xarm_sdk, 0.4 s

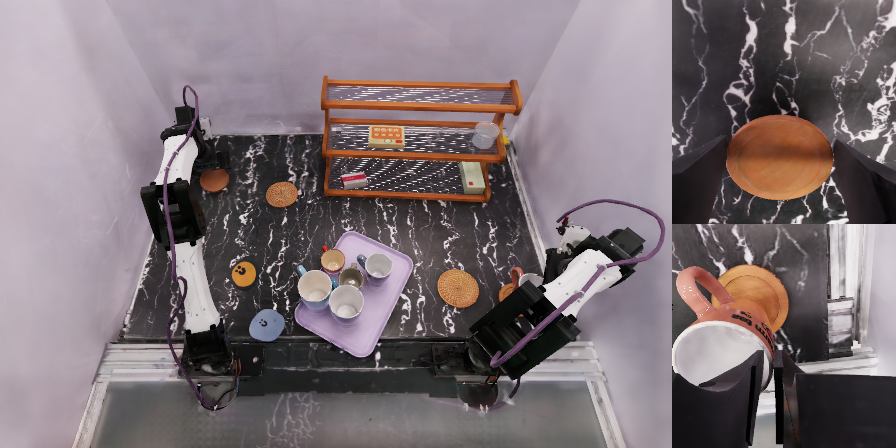R 142 -470 108, 38 -6 -92, -19 -98 -1, 6. L 556 410 59, 49 8 -87, 18 -98 1, 87. Camera -185 0 942, 52 3 -85, 0 -100 -3
right.set_servo_cartesian([141.9, -470.0, 107.5, -179.1, -22.7, -11.1])
right.set_gripper_position(55)
left.set_servo_cartesian([555.7, 410.5, 58.5, 179.2, -29.5, 10.6])
left.set_gripper_position(820)

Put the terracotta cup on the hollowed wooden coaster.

right.set_servo_cartesian([148.4, -470.1, 100.3, -179.2, -23.0, -10.9])
right.set_gripper_position(0)
left.set_servo_cartesian([554.7, 410.6, 49.3, 179.4, -29.7, 10.5])
left.set_gripper_position(766)
